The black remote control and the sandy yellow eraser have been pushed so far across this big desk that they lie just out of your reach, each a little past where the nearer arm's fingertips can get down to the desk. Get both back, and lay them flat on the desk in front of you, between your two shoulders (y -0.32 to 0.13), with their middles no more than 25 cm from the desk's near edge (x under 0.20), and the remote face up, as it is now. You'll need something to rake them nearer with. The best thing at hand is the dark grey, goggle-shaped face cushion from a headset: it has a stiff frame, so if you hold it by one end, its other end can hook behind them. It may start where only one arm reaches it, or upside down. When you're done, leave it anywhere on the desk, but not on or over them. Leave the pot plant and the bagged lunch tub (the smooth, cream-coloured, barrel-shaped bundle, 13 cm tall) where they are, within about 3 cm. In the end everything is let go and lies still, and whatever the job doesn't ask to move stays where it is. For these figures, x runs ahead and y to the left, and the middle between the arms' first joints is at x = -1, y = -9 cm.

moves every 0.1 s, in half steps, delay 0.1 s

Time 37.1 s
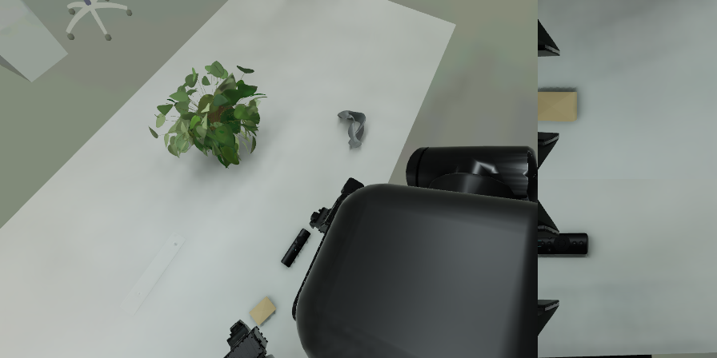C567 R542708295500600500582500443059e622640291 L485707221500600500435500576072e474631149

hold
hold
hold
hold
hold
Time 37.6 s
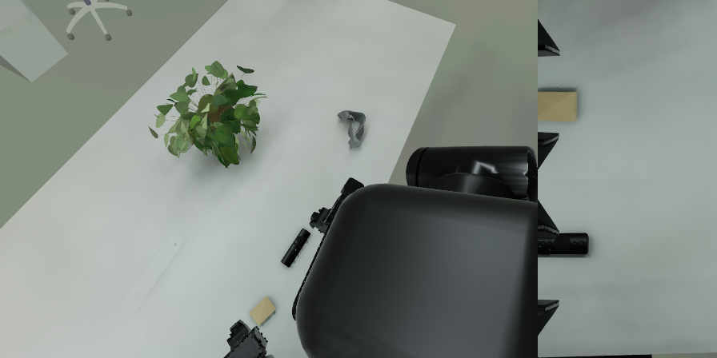C567 R542708295500600500582500443059e622640291 L485707221500600500435500576072e474631149

hold
hold
hold
hold
hold
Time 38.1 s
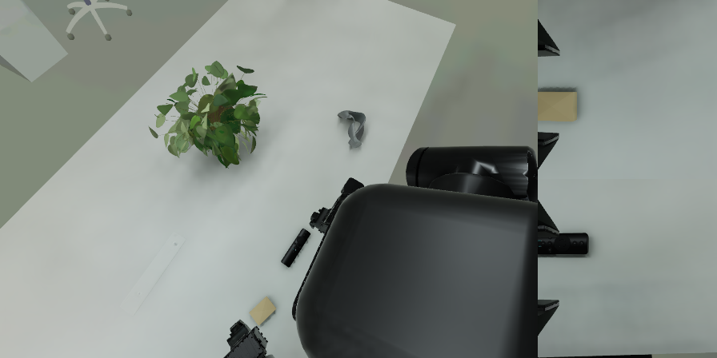C567 R542708295500600500582500443059e622640291 L485707221500600500435500576072e474631149

done
